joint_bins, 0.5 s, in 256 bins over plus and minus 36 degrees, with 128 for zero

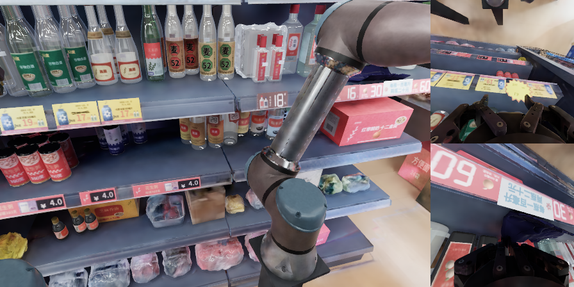R joints -1 -67 64 -64 -38 -117, 337 -891 688, 80 22 -56, -27 96 0, 9. L joints 72 -127 111 -101 -81 -15, 367 361 724, 50 0 -87, 0 100 0, 88. Camera -311 30 929, 79 -29 -54, -34 -94 0

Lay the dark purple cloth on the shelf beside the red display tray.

130 126 134 115 129 140 0 128 128 128 128 128 128 255
